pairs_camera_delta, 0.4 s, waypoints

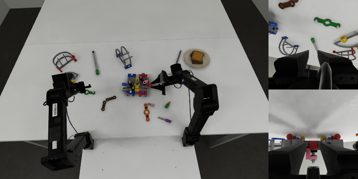R 122 -28 1016, -85 22 49, -5 87 -48, 29. L -292 -16 858, 14 -20 97, -98 15 17, 21. Camera 908, -2 -49 -87

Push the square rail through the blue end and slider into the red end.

R: position x=+14 y=-4 z=-14 rotation rx=+0.0 ry=-1.7 rz=+0.0 grip=+1 | L: position x=+0 y=+0 z=+0 rotation rx=+0.0 ry=-0.1 rz=+0.1
